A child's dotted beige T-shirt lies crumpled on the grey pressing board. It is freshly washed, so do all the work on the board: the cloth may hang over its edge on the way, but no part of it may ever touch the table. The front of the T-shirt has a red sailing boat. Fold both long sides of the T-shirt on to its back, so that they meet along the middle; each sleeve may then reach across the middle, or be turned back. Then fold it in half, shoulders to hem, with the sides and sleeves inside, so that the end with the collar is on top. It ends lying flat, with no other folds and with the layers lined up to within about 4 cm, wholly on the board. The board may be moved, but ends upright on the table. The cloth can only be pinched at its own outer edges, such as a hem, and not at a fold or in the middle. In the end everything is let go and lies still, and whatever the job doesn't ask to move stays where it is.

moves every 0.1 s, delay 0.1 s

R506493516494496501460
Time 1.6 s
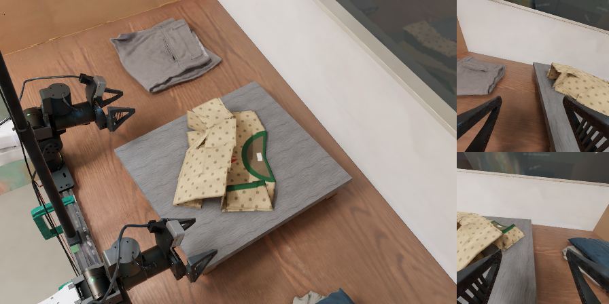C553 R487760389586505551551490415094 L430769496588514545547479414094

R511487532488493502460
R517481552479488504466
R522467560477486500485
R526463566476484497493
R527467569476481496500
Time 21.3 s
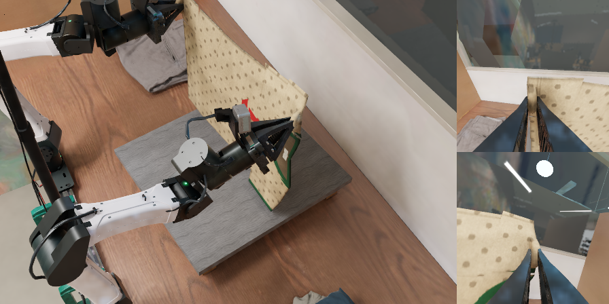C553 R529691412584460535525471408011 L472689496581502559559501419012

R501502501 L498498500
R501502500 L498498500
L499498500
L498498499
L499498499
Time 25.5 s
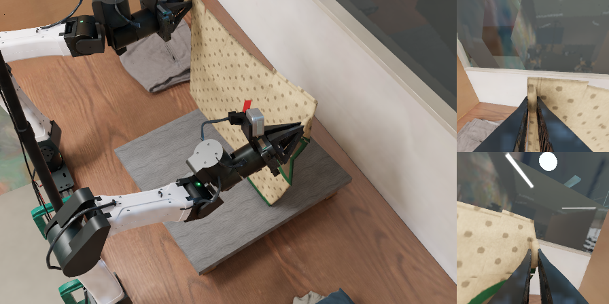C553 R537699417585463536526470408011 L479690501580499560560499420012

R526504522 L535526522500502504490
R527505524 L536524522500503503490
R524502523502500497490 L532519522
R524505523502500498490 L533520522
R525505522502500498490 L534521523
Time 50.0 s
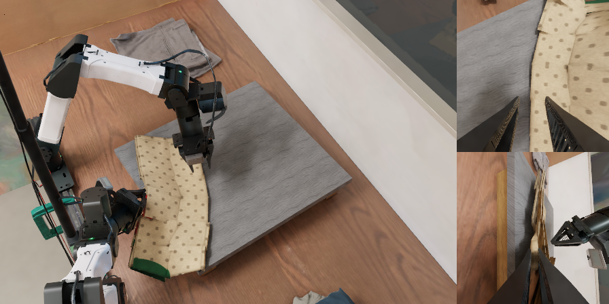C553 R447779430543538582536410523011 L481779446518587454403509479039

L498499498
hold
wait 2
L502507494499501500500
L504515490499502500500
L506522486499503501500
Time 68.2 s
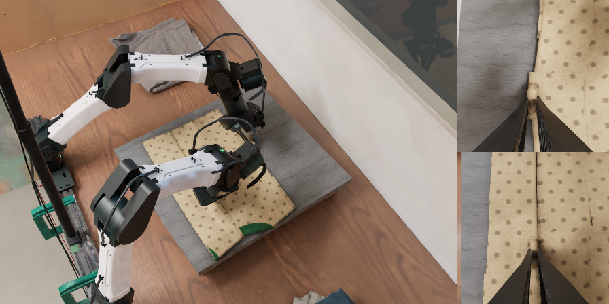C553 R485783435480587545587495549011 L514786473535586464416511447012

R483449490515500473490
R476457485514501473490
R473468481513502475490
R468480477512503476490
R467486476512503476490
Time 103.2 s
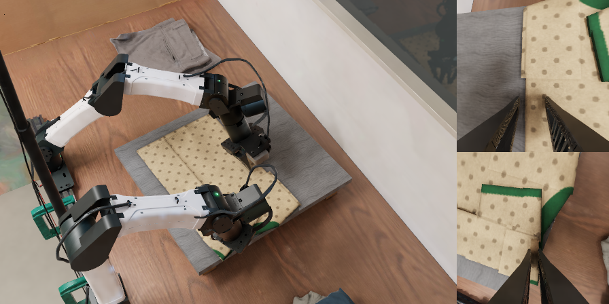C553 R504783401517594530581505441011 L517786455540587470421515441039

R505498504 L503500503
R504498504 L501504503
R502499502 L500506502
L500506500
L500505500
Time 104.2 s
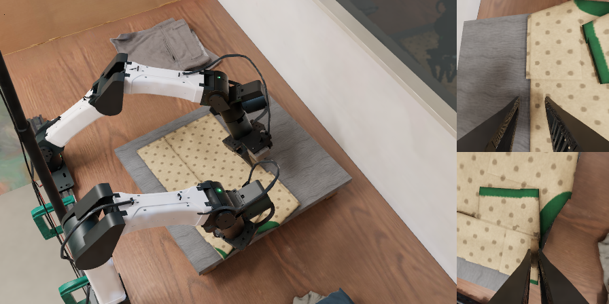C553 R505783402517594529581504441011 L518785456540586469421516441039

hold
hold
hold
hold
R500500500500500500529 L500500500500500500461
R500500500500500500529 L500500500500500500461
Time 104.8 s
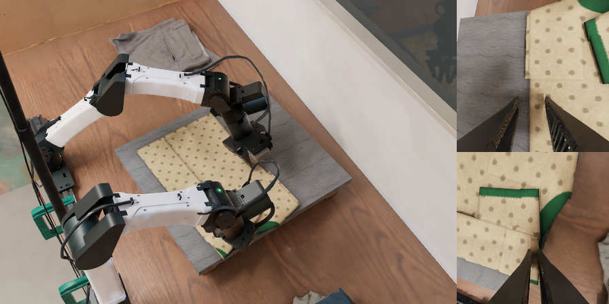C553 R505783402517594529581504441019 L518786456540586469421516441015

R500500500500500500520 L500500500500500500485
L500500500500500500489
L500500500500500500489
L500500500500500500489
R499484497
R497468494
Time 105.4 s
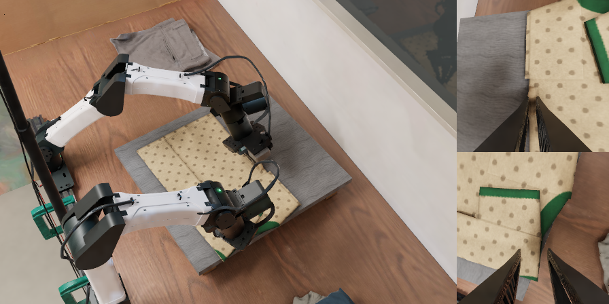C553 R504782401515595528581505441039 L518786456540586469421516441011

R502454478504503496500
R506447463508505492500
R507445448511507489500
R507447446512506487500
R505451446511505485500
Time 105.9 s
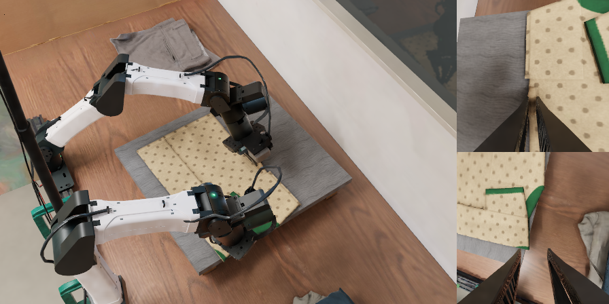C553 R505765385522592531572506431039 L518786456540586469421516441011

R504453447510504484500
R502457456508501485500
R502462465506499485500
R501475483504497489500
R499484495503496492500
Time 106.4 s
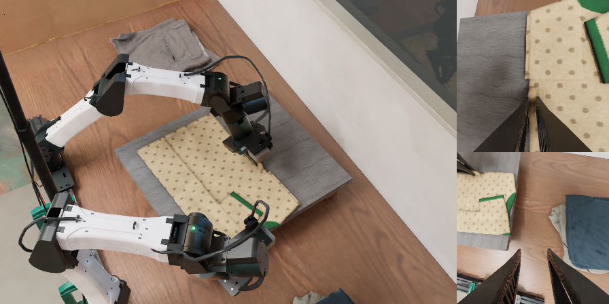C553 R508751365538585536565503424039 L518786456540586469421516441011

R497490502502495494500
R497491502502497495500
R497492501501498496500
R497492500501498496500
R498494500501499497500
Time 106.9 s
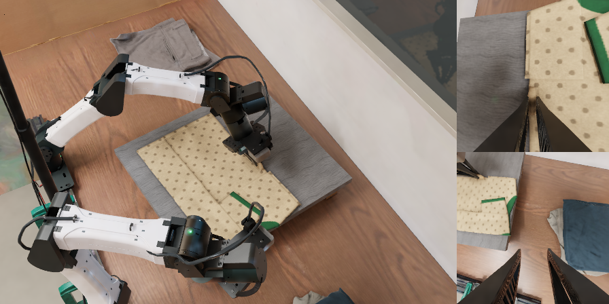C553 R507750365539584538568502426039 L518786456540586469421516441011

R499497500
hold
hold
L497484498506500492490
L495468497512500484490
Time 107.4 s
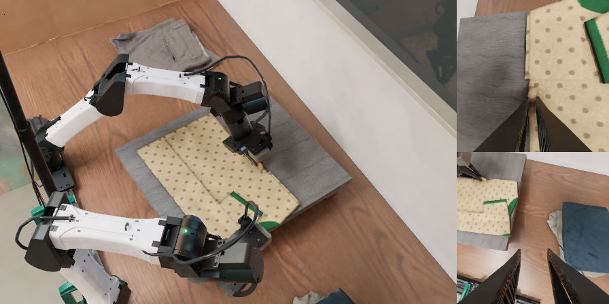C553 R507749365540583539568501427039 L519786456542585469421517441011

L483453492518500478490
L476434485522500473490
L467437477523500472490
L460451475524499474490
L453477477523497478490
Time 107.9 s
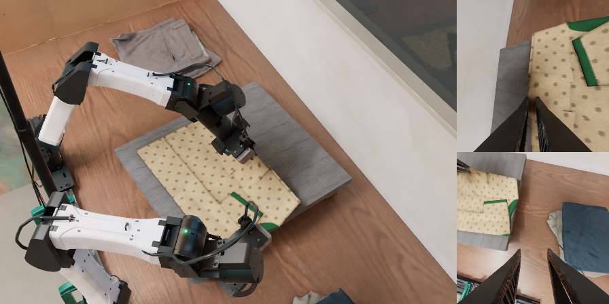C553 R507749365540583539568501427039 L512768448570570485434556450011

L451492478523496479490
L450506480522495480490
L452513482522494479490
L458520490520494482490
L463526496519493485490
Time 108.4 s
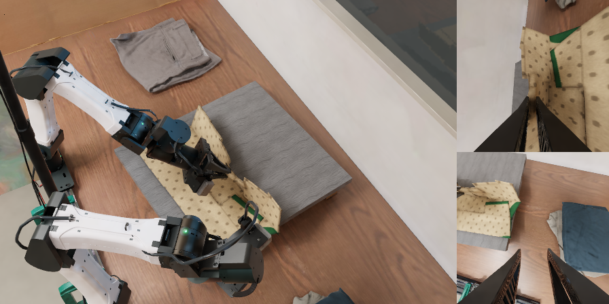C553 R507749365540583539568501427039 L496771434589546497456583466011

L475516505514493491490
L484509508510494497490
L491506510507495500490
L492504508505496500490
L492504506503497500490
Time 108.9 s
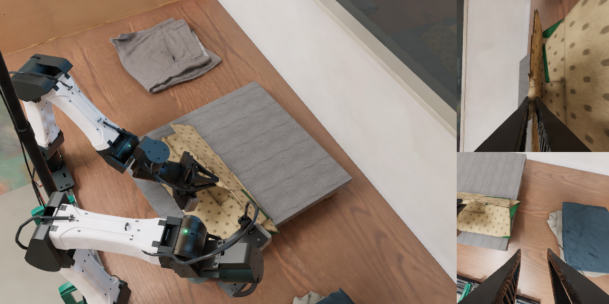C553 R507749365541583539568501427039 L492773434592539505464589474011

L492504504503498500490
L494502503
L496499501
L498497501
L499496500
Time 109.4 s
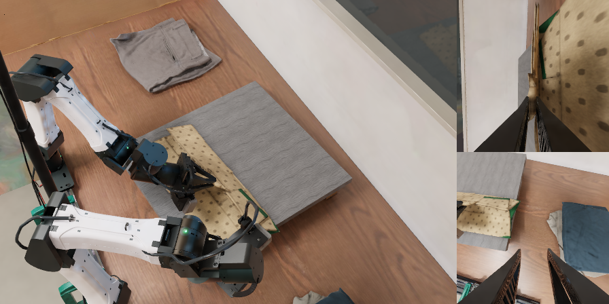C553 R507749365541583539568501427039 L490776435592539508463590476011

L500495500
L500495500
L500496499
L500496500
L500497500
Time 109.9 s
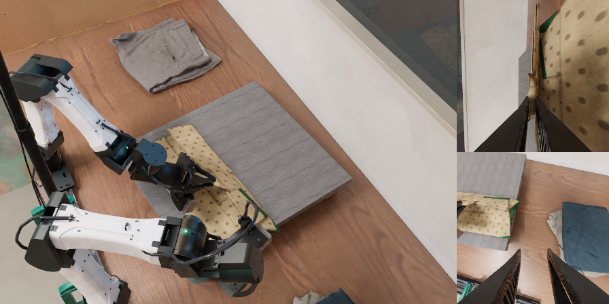C553 R507749365541583539568501427039 L490775435592539508464590476011

hold
hold
hold
hold
hold
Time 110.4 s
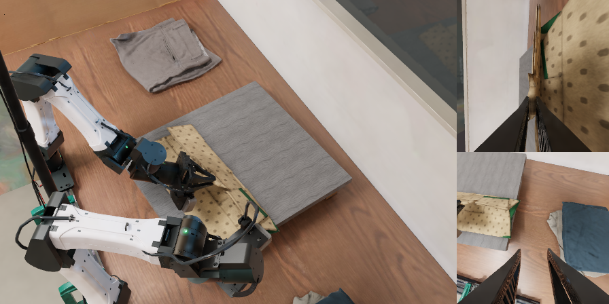C553 R507749365540583539568501427039 L490774435592538508464590475011

L500501499500500500530
L500501499500500500530
L500501500500500500521
hold
hold
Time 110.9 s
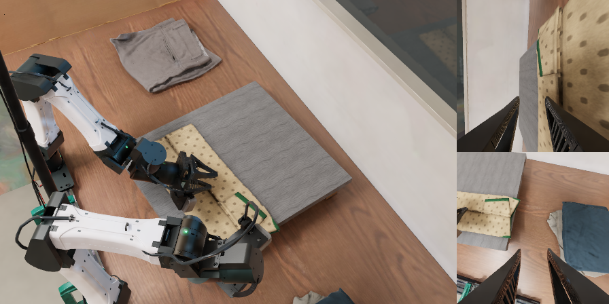C553 R507749365540583539568501427039 L490774435592538508465590475039

hold
L491487497497499501500
L482474494493498502500
L488475485479493503500
L502481478465487503500
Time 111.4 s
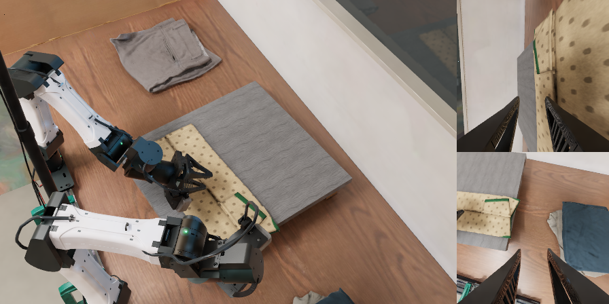C553 R507749365540583539568501427039 L484771433590544506460587473039

L513493473456481505500
L516499470452479506500
L515506467451477509500
L515508467451475510500
L515506465451473510500
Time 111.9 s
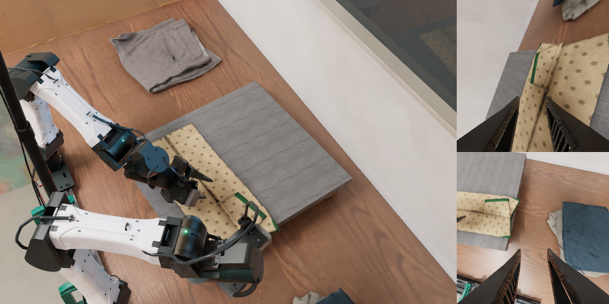C553 R507749365540583539568501427039 L487771424583556504465558426039

L515506465452471510500
L515507465453469511500
L515507465454468511500
L514506465456466512500
L513505466458465512500
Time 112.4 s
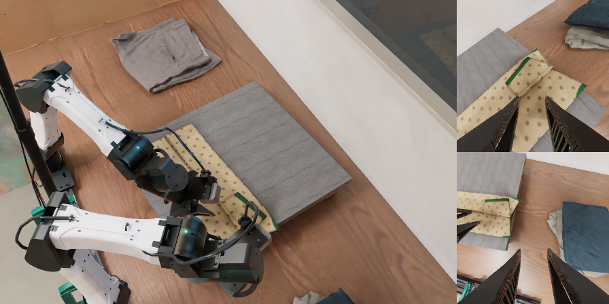C553 R507749365540583539568501427039 L491773412571570501493508401039

L514504465460463512500
L514504465461461513500
L513508465463459513500
L513512466465458512500
L511517470470461511500
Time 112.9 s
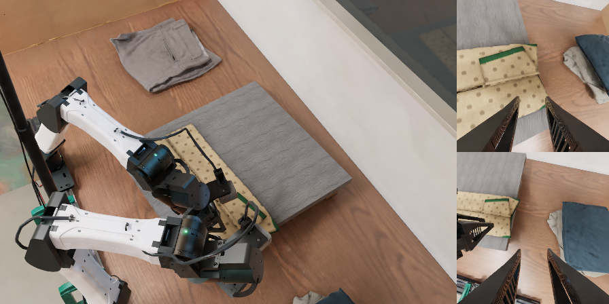C553 R507749365540583539568501427039 L495774401558581499540471413039

L510520474474465510500
L507516482482475507500
L504512489489485504500
L502508494494492502500
L501507495497496502500
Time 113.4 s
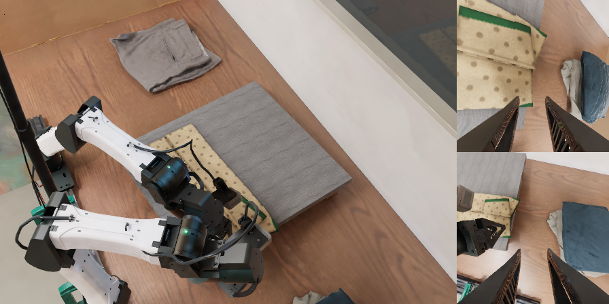C553 R507749365540583539568501427039 L497777395552585498565459436039

L501507496498497502500
L502507496
L500508497
L500508499
L499504499
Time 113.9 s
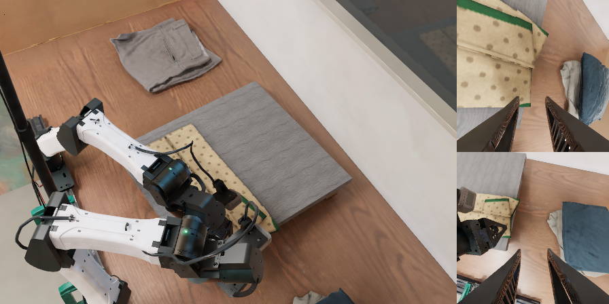C553 R507749365540583539568501427039 L497779394551586498567459438039

hold
hold
hold
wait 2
L504507500500501500486
L507514500500501500486
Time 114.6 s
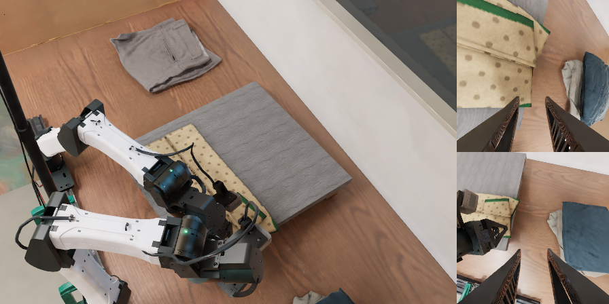C553 R507749365540583539568501427039 L497779394551586498567459438033

L509520500500500500493
L509524502
L506520503
L503514504
L501509504
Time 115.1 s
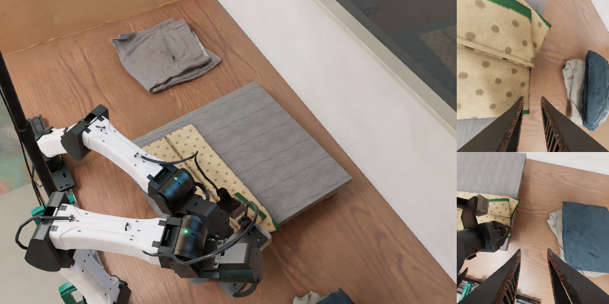C553 R507749365540583539568501427039 L500784392551586497567458439026

L501506504
L501506504
L501506504
L500507505
L500506505
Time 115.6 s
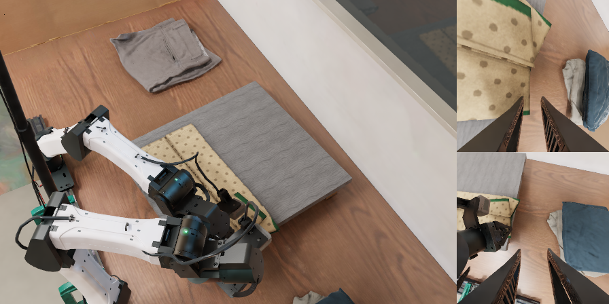C553 R507749365540583539568501427039 L500785392551586497567458438026

L500504505
L500503504
L499503504
L499503503
L498503502
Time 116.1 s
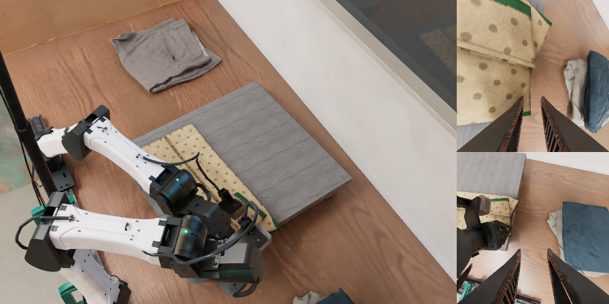C553 R507749365540583539568501427039 L500785392552586497566458438026

L498503501
L498502501
L498503501
L498502501
L498502501
L499502501
L499502501
L499502500
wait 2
L500501500501500500474
L500501500501500500474
L501499499500500499489
L502499498500500499489
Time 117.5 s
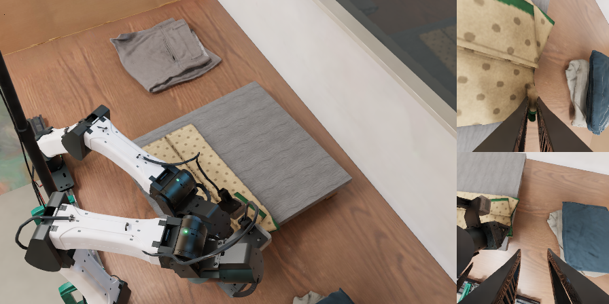C553 R507749365540583539568501427039 L500786393551586498567459438012

L501499499500500500488
hold
L502498498
L502498498
L502498498
L502498498
L502499498
hold
L499482501496501499490
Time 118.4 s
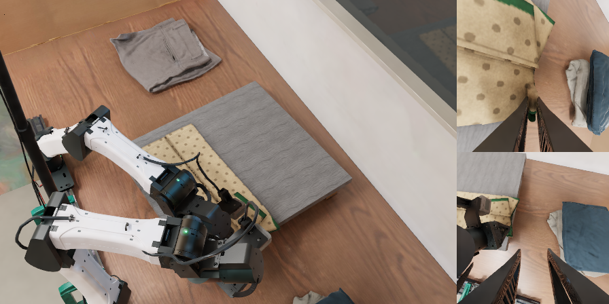C553 R507749365540583539568501427039 L500786393551586498567459438012

L497466504491501498490
L493445509486502497490
L490425515483502496490
L487410521481503494490
L482406524480505493490
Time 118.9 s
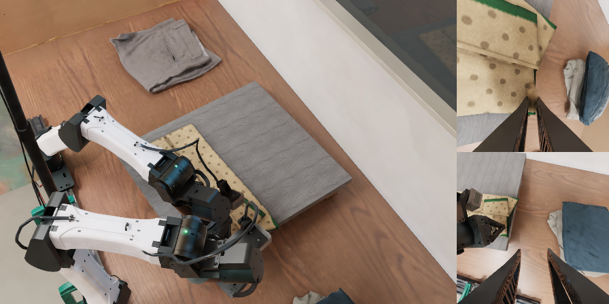C553 R507749365540583539568501427039 L498775397549587488568454442012

L475414530481507493490
L471424533483509493490
L467433536483510492490
L466438538483511490490
L461445542484511490490
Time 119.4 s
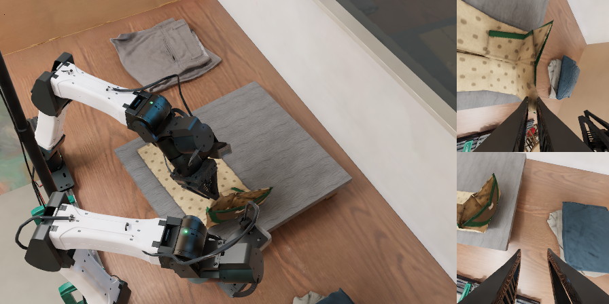C553 R507749365540583539568501427039 L489753414551581470563441449012

L459451543486511489490
L457460543487509488490
L456466543487507487490
L455476543487507486490
L455482543487508485490
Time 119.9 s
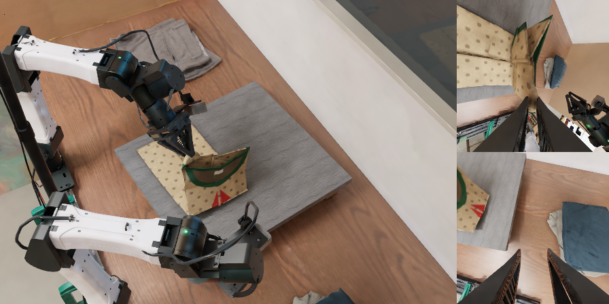C553 R507749365540583539568501427039 L474745436556571457557429458012

L456492541486509484490
L457498538485510483490
L458506533484511482490
L459511529484512480490
L461518524485513479490
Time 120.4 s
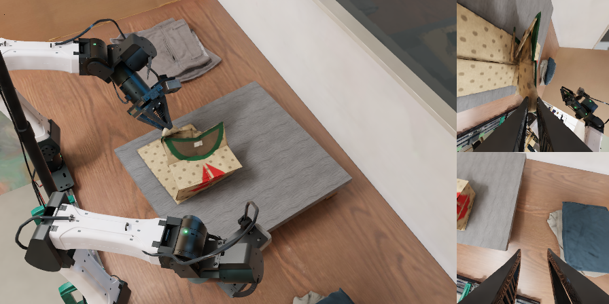C553 R507749365540583539568501427039 L460753459565554446547416473012

L463521520486513478490
L468526515487513477490
L473530513488512476490
L478531507490511478490
L482526504493510478490
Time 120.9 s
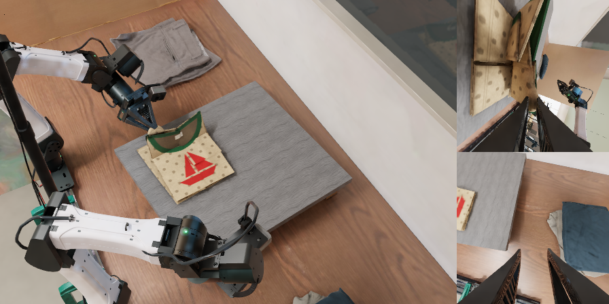C553 R507749365540583539568501427039 L449772471567533434535407490012

L490507499498508479490
L494494497501505482490
L497485496502504485490
L498486497501502489490
L498487497501501491490
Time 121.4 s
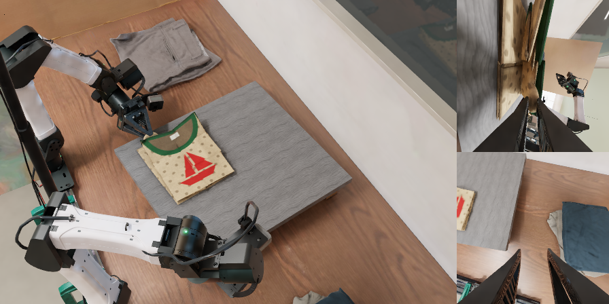C553 R507749365540583539568501427039 L447777472567523429524403491012

L499488498501501492490
L497490497500501494490
L498492499500501496490
L498496499
L500498500
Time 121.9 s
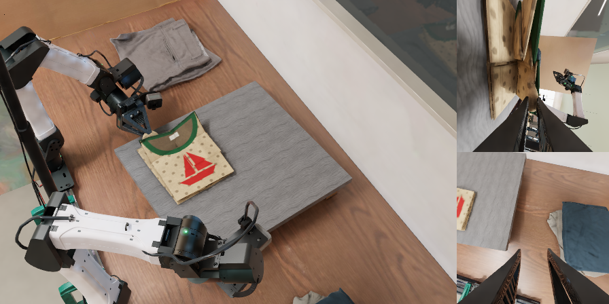C553 R507749365540583539568501427039 L446774471567519428518402492012

L501498500
hold
hold
hold
hold
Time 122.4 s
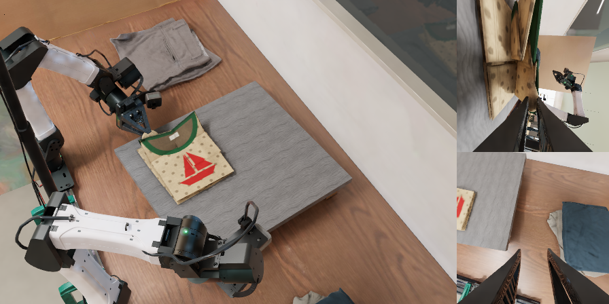C553 R507749365540583539568501427039 L446774471567518428517402490012

L501501500500500501529
L500501500500499501529
L500501500500499501520
L499502499
L499503499
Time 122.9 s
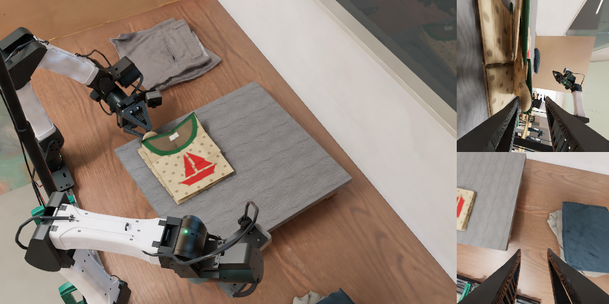C553 R507749365540583539568501427039 L446773471568518429516402490039

L499502499
L494491505
L488480511
L488460514508500493500
L490449513516500486500
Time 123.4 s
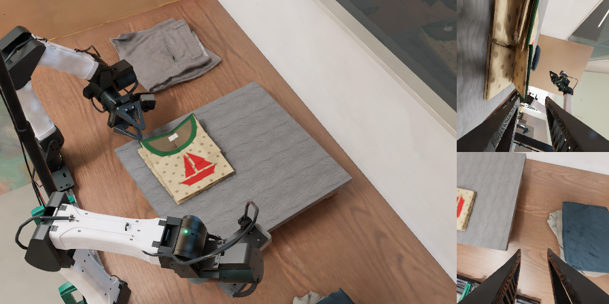C553 R507749365540583539568501427039 L441768471567519428530405503039

L488445505519500486500
L485442500519500488500
L487451499515500491500
L490461500513500494500
L496479503510500495500
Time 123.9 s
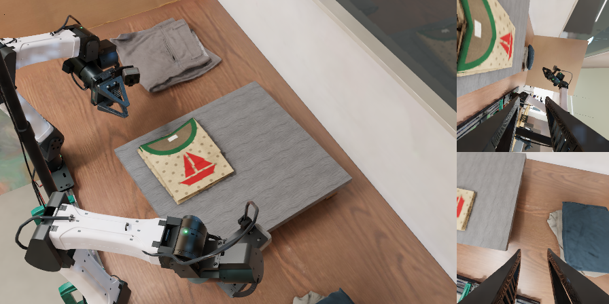C553 R507749365540583539568501427039 L434747469569522431523403493039

L499489504508500496500
L501496504505500498500
L501496504504500498500
L501496504504500498500
L501496504504500498500
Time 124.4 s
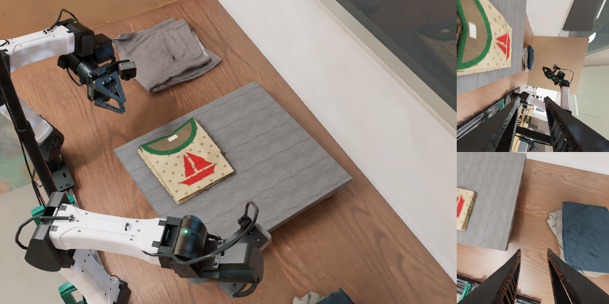C553 R507749365540583539568501427039 L434745470570523432521403488039

L501496503503500498500
L501498502
hold
hold
hold
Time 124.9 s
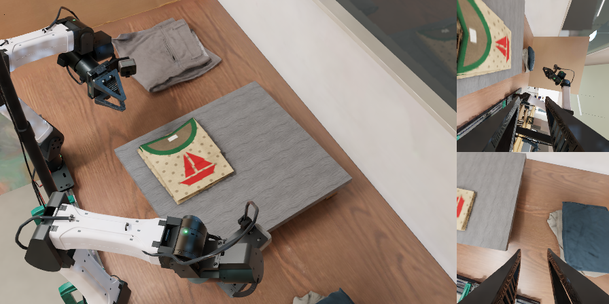C553 R507749365540583539568501427039 L434744470570524433519403486039

hold
hold
hold
hold
hold
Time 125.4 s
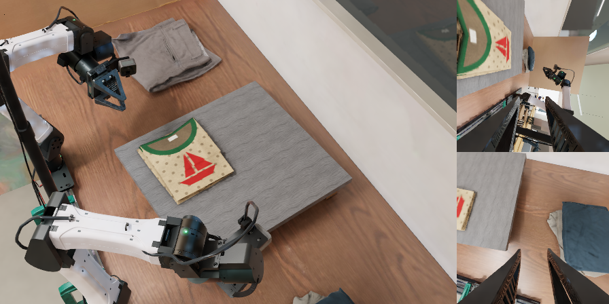C553 R507749365540583539568501427039 L434744470570524433519403486039

hold
hold
hold
hold
hold
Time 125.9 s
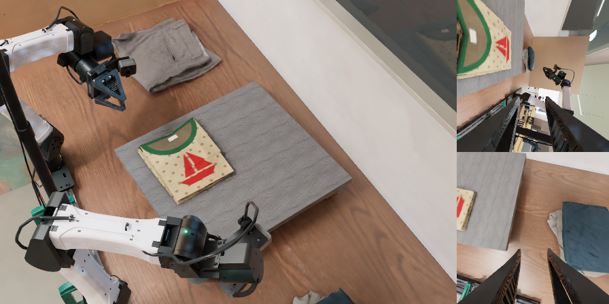C553 R507749365540583539568501427039 L434744470570524433519403486039

hold
hold
